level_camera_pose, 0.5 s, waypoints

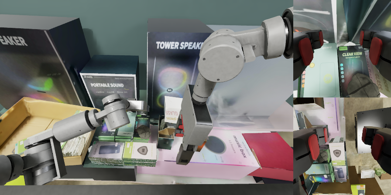R 160 544 275, 0 100 0, -12 0 -99, 106. L -49 649 599, 15 77 62, 98 -6 -17, 106. Base. Camera 803, 1 67 74, 100 -2 0
R540636319500600500488500401106 L488662400515577562598494483106 B500500500

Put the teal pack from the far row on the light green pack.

R540636319500600500489500401106 L488667402516574566598495483106 B500500501
